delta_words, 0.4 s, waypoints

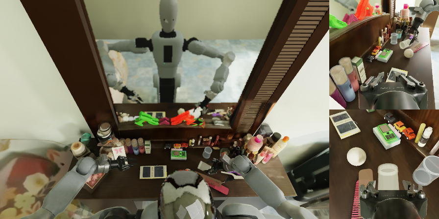R 292 1189 500, -51 81 30, 51 0 86, 71. L -172 1050 472, 79 50 34, 40 0 -92, 25. Camera 1228, 1 76 65, 100 -1 0

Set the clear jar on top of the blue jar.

R left 6 down 7 away 2 cw 1 close 51 L right 0 tipaway 0 open 1
